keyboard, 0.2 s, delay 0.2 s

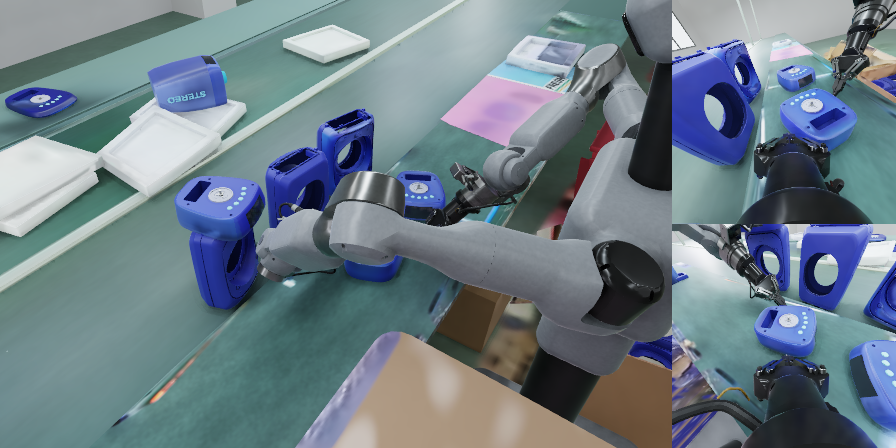R 193 861 945, -67 73 -11, -8 8 99, 0. L 13 861 941, 39 61 69, 78 18 -60, 0. Camera 888, 0 64 77, 100 -1 0

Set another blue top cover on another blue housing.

R> a3 r4 w1 j1 L> d6 r2 e1
